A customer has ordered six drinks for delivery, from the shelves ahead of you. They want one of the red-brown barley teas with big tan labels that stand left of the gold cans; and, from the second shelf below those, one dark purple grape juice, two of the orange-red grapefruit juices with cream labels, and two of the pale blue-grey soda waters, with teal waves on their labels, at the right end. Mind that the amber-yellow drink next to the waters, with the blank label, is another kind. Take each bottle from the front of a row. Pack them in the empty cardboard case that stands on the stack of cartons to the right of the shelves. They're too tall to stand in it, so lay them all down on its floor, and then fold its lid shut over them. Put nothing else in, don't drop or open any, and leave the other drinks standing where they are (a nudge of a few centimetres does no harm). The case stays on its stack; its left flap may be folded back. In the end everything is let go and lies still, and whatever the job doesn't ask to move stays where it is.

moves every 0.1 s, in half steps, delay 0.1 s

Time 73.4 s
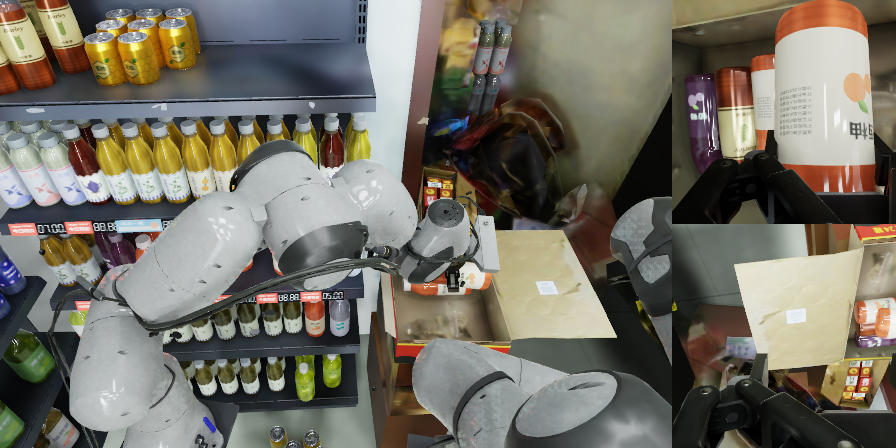C542 R635658381506588547401499514089e548582267 L577722441527591533494536407063e487598363

L498496504
L498496504
L496496504
L496498502
L496498500
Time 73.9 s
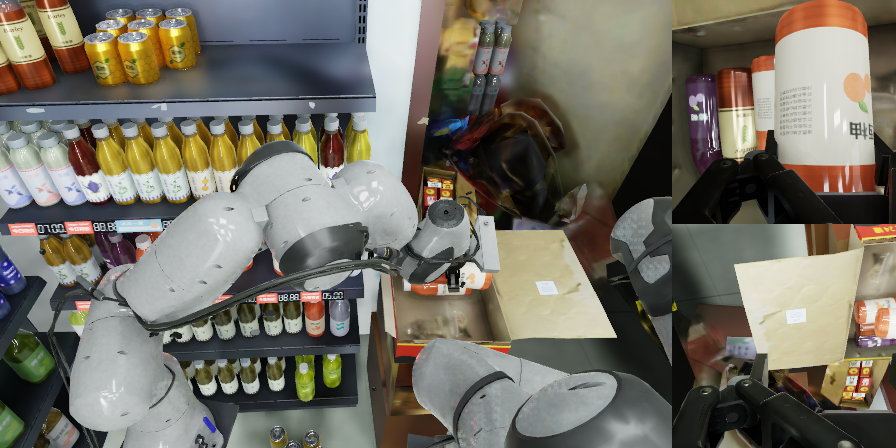C542 R635658381506588547401499514089e548582267 L577722442527590534494536407063e487598363

hold
hold
hold
hold
hold
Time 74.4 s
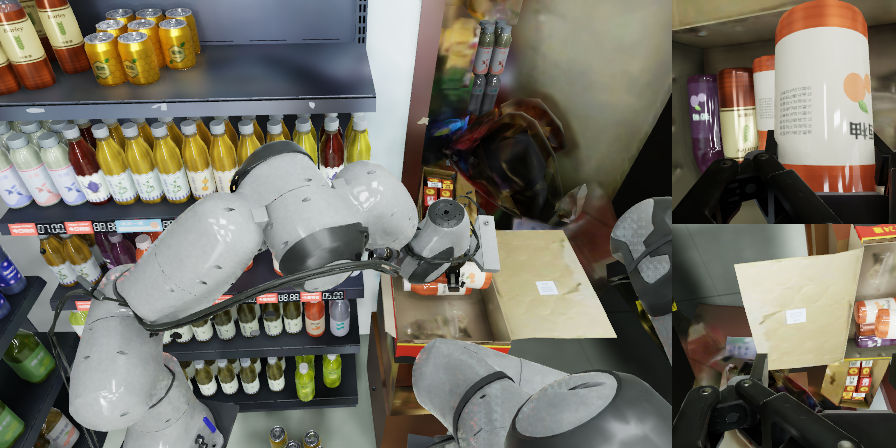C542 R635658381506588547401499514089e548582267 L577721442527590534494537407063e488599363

L496500500
L496500500
L496514500
L498528500504500500490
L498564504512500501490
L502596506520500499490
L506618508524500497490
L508630508526500498490
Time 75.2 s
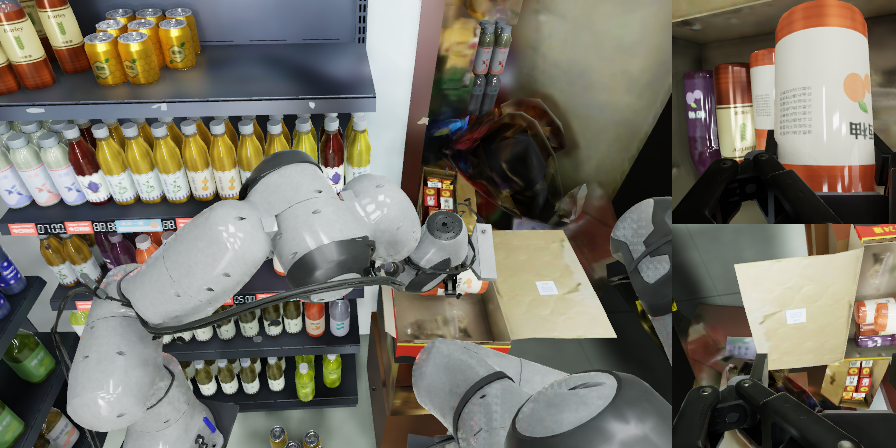C542 R635658381506588547401499514089e548582267 L575728442526589538494541409063e491604361

L513614513522500497490
L519596519518502495490
L523578523512502495490
L520568527508500494490
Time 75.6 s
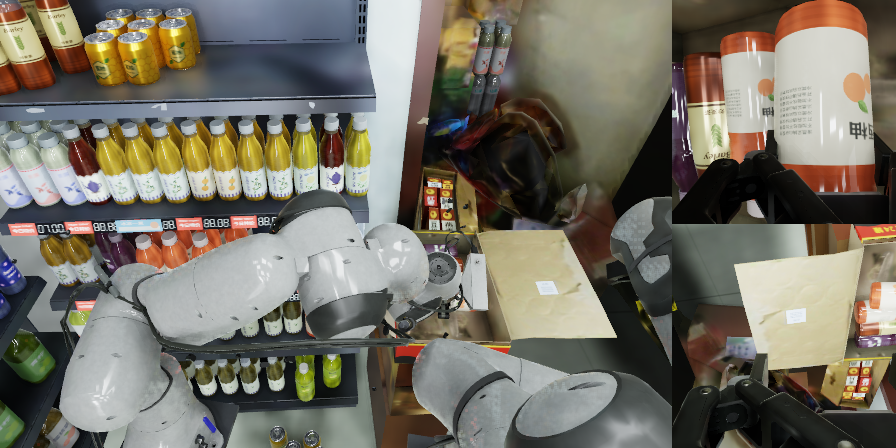C542 R635658381506588547401499514089e548582267 L575745441526585546493549413063e498618356

L516558531504500496490
L514552533
L512544539e507558524
L511538543e504554528
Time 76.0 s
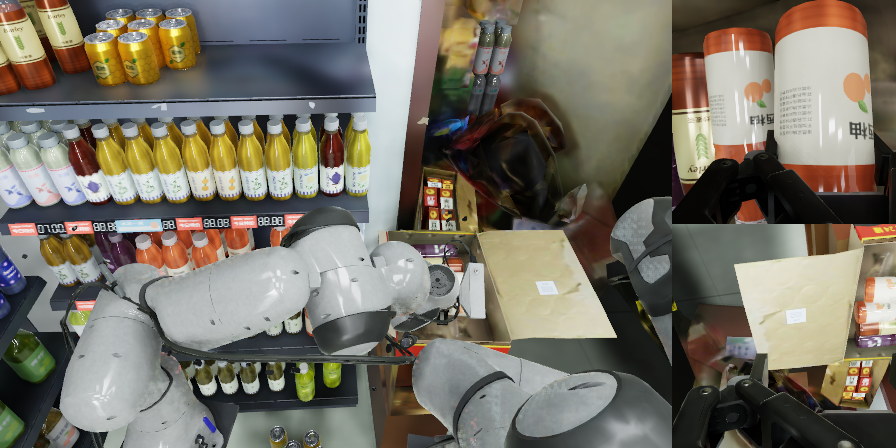C542 R635658381506588547401499514089e548582267 L576753443526584548493551414063e500626357

L510536539
L510534531
L509528523
L507524514
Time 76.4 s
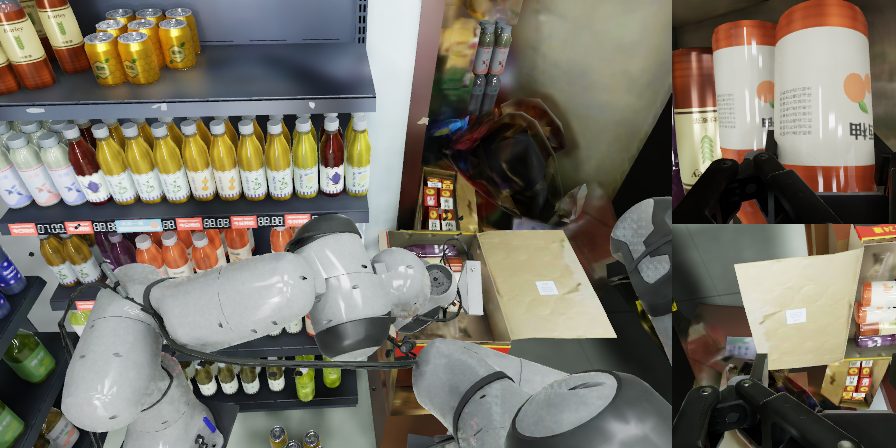C542 R635658381506588547401499514089e548582267 L576755449527583549495552415063e501631359

L506524508
L504522504
L502522504
L502522504
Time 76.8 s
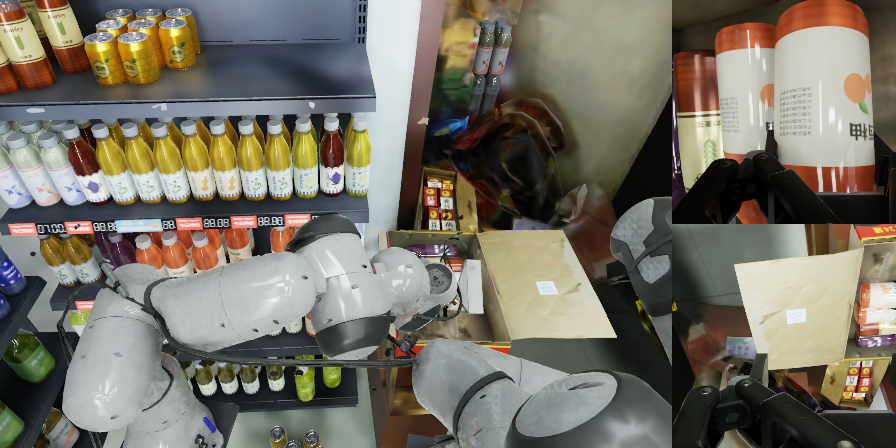C542 R635658381506588547401499514089e548582267 L577755449527583549495552415063e501632360

L500522504498502500514
L500518502498502500511
L500514498500502500511
L500508498500500500505
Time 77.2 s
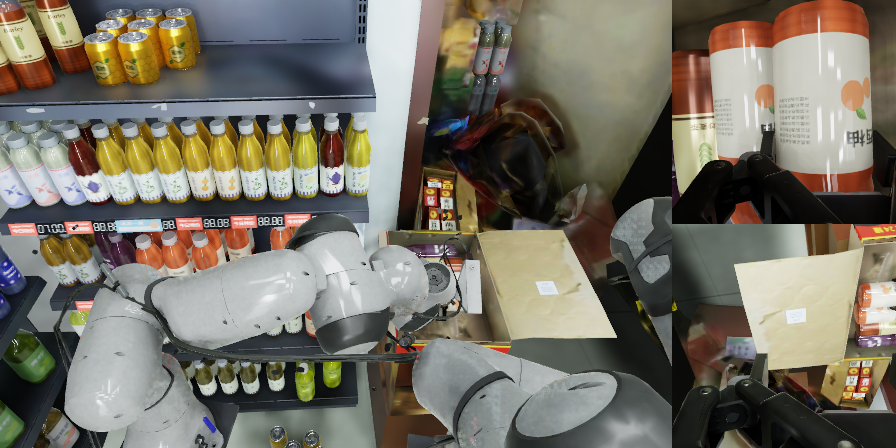C542 R635658381506588547401499514089e548582267 L577758450528583548494551414072e501633362

hold
L496500500
L494502500
L494502500
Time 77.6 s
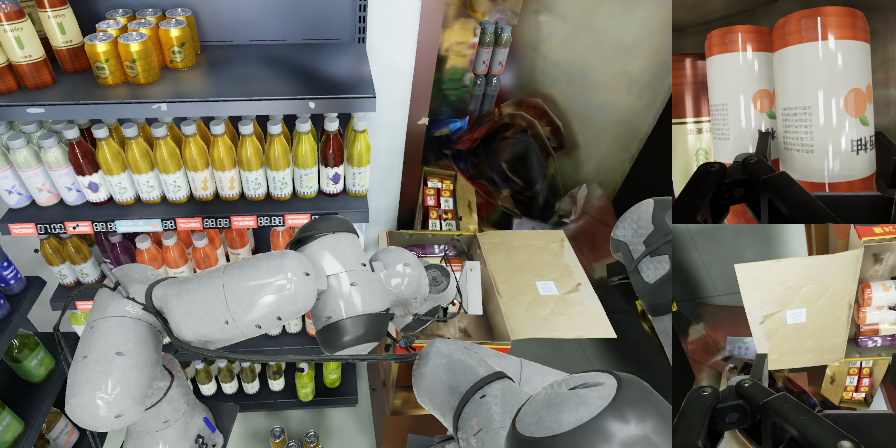C542 R635658381506588547401499514089e548582267 L578758450528583548494551414074e501633362

L494502500
L494500500
L494500500
L490488491
L487476485
R493506510498498500463 L474448468
R487510519496494502463 L461420454498500502500
R467526550490482503467e555478523 L433400446489502509500
R451538579486472505477e582462543 L409388443481504515500
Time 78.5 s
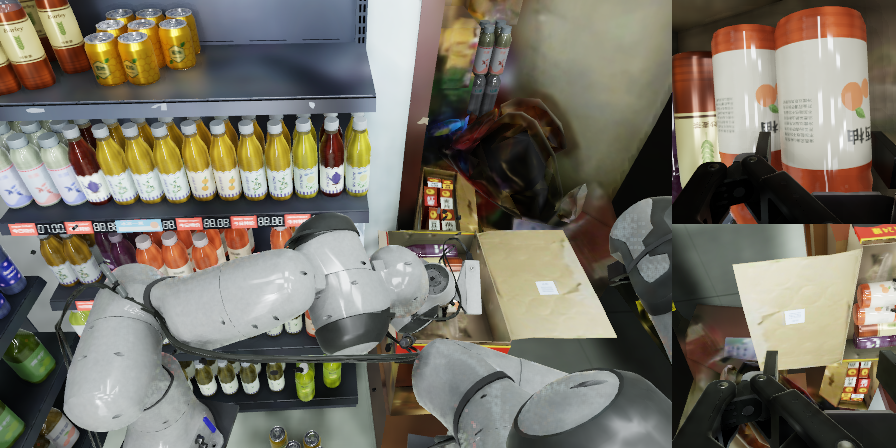C542 R634659382505588546401499512071e550581267 L576754448528583549494552415074e500629361

R433554612478460505487 L371380444471510524500
R428564634474452506500 L341380438460514534500
R425572648472448504500 L322376433454518539500
R429578654470446502500 L316368429451522541500
